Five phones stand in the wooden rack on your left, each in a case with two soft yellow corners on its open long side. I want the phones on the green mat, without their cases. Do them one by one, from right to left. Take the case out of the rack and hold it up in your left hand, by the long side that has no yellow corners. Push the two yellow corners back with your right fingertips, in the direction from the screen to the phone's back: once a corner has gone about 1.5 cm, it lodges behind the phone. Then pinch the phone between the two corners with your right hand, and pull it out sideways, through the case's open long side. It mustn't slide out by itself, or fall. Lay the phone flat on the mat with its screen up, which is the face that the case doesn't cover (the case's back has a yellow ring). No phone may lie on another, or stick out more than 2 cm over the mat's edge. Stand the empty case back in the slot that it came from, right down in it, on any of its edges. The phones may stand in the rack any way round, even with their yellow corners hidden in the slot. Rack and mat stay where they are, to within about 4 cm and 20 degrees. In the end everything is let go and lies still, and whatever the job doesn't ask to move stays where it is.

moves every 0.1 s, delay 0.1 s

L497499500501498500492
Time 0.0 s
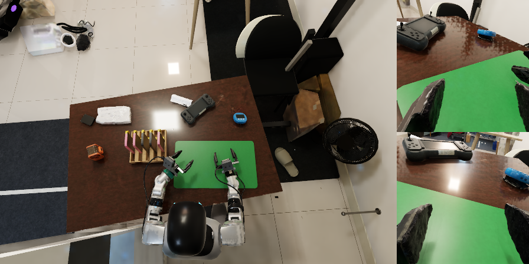C569 R537776330476511596597492525078e541755242 L485765321570507571571486431078e448758242

L493499500501495500492
L485497500503490501487
L478493500505485501490
L473491500507482502487
L470490501508480502491
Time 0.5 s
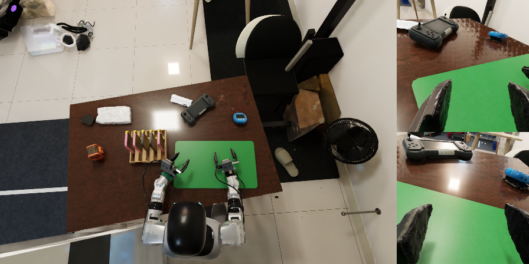C569 R537776330476511596597492525078e541755242 L479766320560506580580487441061e449758238

L469489501508480502487
L469490500508480502491
L469490500507480502487
L468491499507479502490
L470491499507480502487
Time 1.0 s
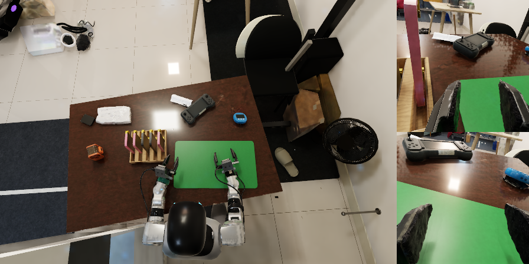C569 R537776330476511596597492525078e541755242 L466763319533499594594494467041e452759231

L473493498506483502491
L479495498505487502495
L483498498503489502500
L486499499502490502500
L488499498502492501500
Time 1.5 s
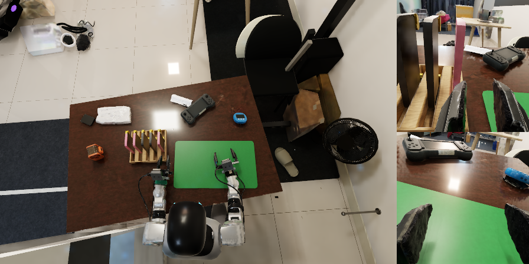C569 R537776330476511596597492525078e541755242 L457760318511491599599498489030e455759229

L490500498501493501500
L491500498501494501500
L492500498501494501500
L492500498501494501500
L494501499501496501500
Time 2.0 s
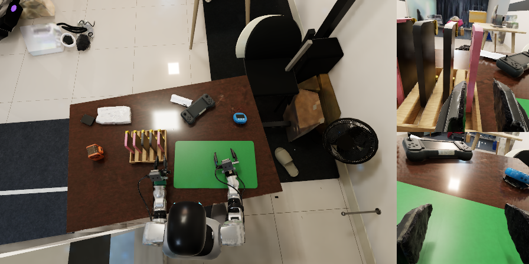C569 R537776330476511596597492525078e541755242 L452759318501489599600499499030e456759229

L497502499
hold
hold
hold
R500499500 L501500506
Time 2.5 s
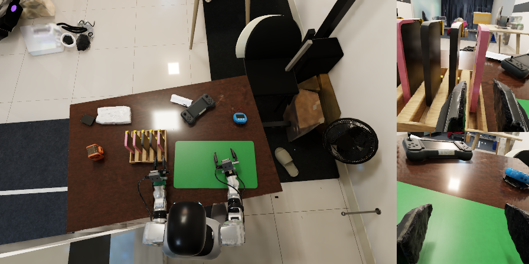C569 R537776330476511596597492525078e541755242 L451759317498488599600499502030e457759229

R500498499501498500500 L502500512
R499495497501496499500 L502500520
R500494496502495498500 L501502524
R500490495502493498500 L499504529
R500489495503492498500 L498505532498498500500
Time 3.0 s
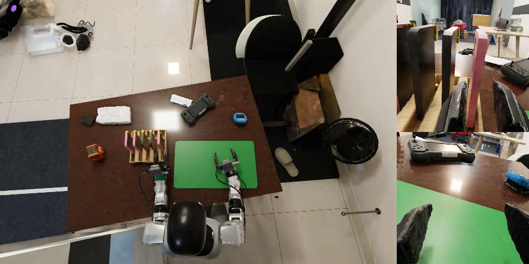C569 R537775330473510596595490528078e542755242 L452758324498487599600499502030e457760235

R499486494503490498500 L498505527
R499486493503490498500 L498504521
R499485492504489498500 L498503511499500501471
R499486492504489498500 L499502505500500501471
R500485492504489498500 L500500501500500500486
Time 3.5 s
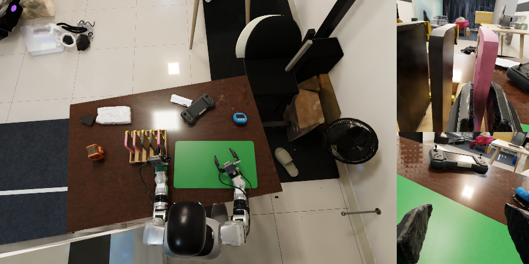C569 R535769327456508589588484545078e547753240 L451760334496489599600499504013e457758246

R501484492504489498500 L501499501500500500491
R501484492504489498500 L501499501500500500491
R501484492504490498500 L501499501500500500491
R501483493505490498500 L501493501
R501483493505490498500 L501488501
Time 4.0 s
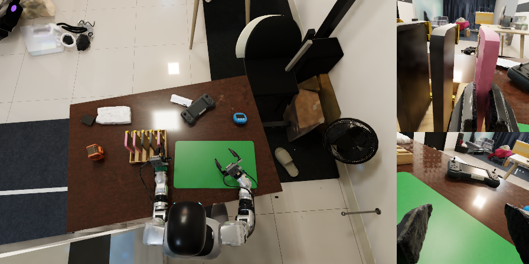C569 R533763324441506580578478559078e551752240 L451760335496489599600500504011e456758246

R502484493504490498500 L502473501501501500491
R503484493504490498500 L503460500502503500491
R503487496503494499500 L503465500503503500491
R503487497504494499500 L506468498501506498491
R503485496504492499500 L509468497499510497491
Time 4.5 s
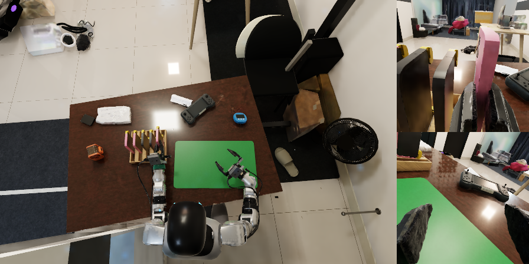C569 R532758321429505570566472570078e555749242 L451751335498491600600500503011e455758245

R504483494504491498500 L514469494497515494491
R504484493504491498500 L517477492495517492491
R501483494504490498500 L517485490494518490491
R499482495505490498500 L516488490493518489491
R498483494504490498500 L517490489493519489491
